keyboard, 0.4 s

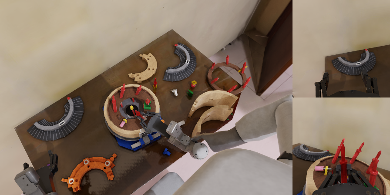R -23 748 332, -85 -13 51, 53 -23 82, 13. L -348 689 150, -50 25 83, 86 1 52, 72. Camera 901, 0 88 48, 100 0 0

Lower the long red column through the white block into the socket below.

R> d3 f14 w2 x13
